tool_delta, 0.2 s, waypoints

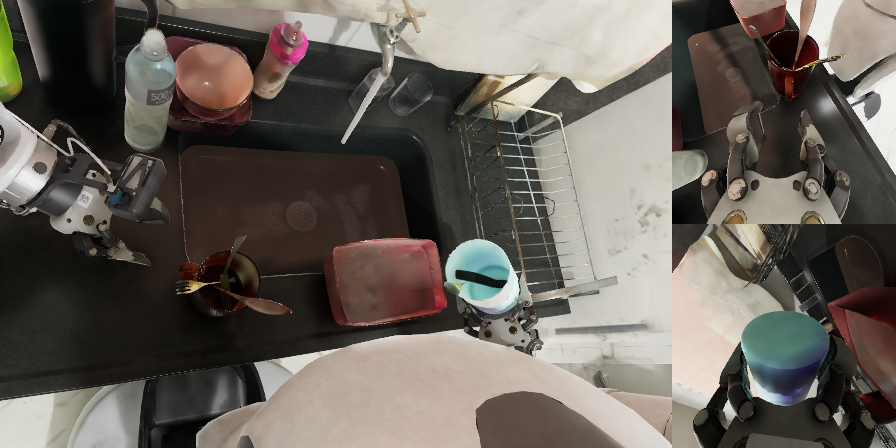R 563 568 124, -1 16 99, -59 80 -14, 97. L 20 616 149, 83 51 -24, -26 -3 -96, 46. Camera 720, 41 86 29, 90 -43 0

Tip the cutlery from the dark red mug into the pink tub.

R504500499500501499459 L497508506495495500499
